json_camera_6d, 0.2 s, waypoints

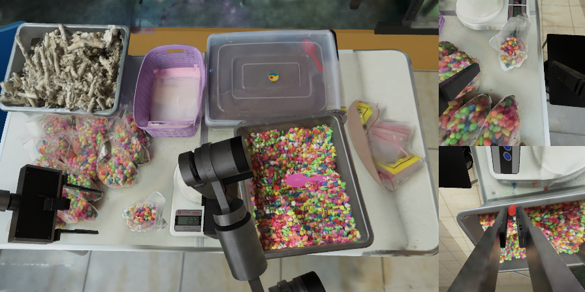R 43 138 820, 28 34 90, 3 -94 35, 10. L -301 159 882, 71 23 66, 3 93 -36, 91. Camera 964, -8 -36 -93
{"right": {"position": [0.043, 0.138, 0.820], "rotation": [-0.959, 0.069, 0.276, 0.032, -0.938, 0.346], "gripper": 0.010}, "left": {"position": [-0.301, 0.159, 0.882], "rotation": [0.700, -0.275, -0.659, 0.028, 0.933, -0.359], "gripper": 0.091}}

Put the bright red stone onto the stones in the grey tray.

{"right": {"position": [0.059, 0.136, 0.832], "rotation": [-0.958, 0.073, 0.277, 0.031, -0.935, 0.353], "gripper": 0.004}, "left": {"position": [-0.301, 0.159, 0.882], "rotation": [0.699, -0.274, -0.660, 0.027, 0.933, -0.358], "gripper": 0.092}}
